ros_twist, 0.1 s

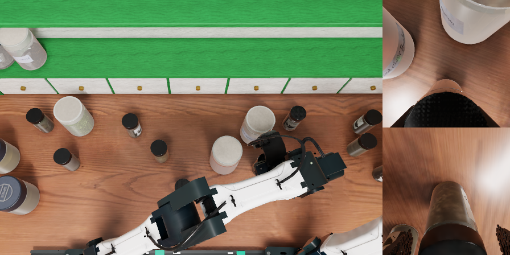R 227 -506 75, -1 1 -100, -100 2 1, 71. L 241 -160 80, 45 16 -88, 33 -94 0, 43. Camera 31 32 906, 36 0 -93, 0 -100 0

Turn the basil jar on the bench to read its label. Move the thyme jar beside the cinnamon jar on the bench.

right_twist: {linear: {x: 0.009, y: 0.010, z: 0.133}, angular: {x: -0.02, y: 0.02, z: 0.25}}
right_gripper: {position: 0.072}
left_twist: {linear: {x: 0.019, y: -0.005, z: 0.006}, angular: {x: 0.00, y: 0.00, z: 0.00}}
left_gripper: {position: 0.036}
